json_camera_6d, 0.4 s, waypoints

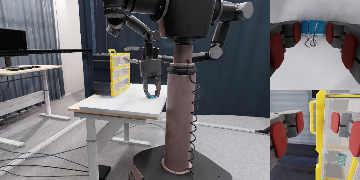R -78 -290 1438, -96 -18 21, -12 96 23, 54. L 128 45 1312, 11 96 27, -97 16 -18, 54. Camera 355, 0 -97 -23
{"right": {"position": [-0.078, -0.290, 1.438], "rotation": [0.242, -0.200, 0.949, -0.125, 0.964, 0.235], "gripper": 0.054}, "left": {"position": [0.128, 0.045, 1.312], "rotation": [0.212, 0.247, -0.946, -0.972, 0.157, -0.177], "gripper": 0.054}}

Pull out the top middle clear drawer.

{"right": {"position": [-0.053, -0.289, 1.431], "rotation": [0.239, -0.198, 0.951, -0.137, 0.962, 0.235], "gripper": 0.053}, "left": {"position": [0.113, 0.049, 1.307], "rotation": [0.214, 0.242, -0.946, -0.974, 0.123, -0.189], "gripper": 0.053}}
